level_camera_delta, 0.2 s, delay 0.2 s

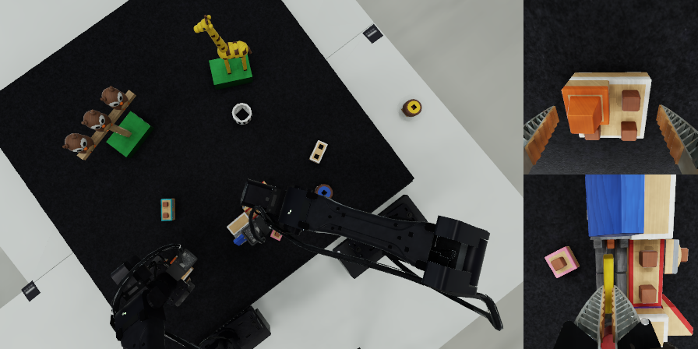R 24 742 -67, -20 96 -21, -63 4 78, 7. L -245 795 -235, -2 100 3, 76 3 -64, 83. Camera 833, 0 100 6, 100 0 0

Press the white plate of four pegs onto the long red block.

R496504500500500501493 L501514498499500499501
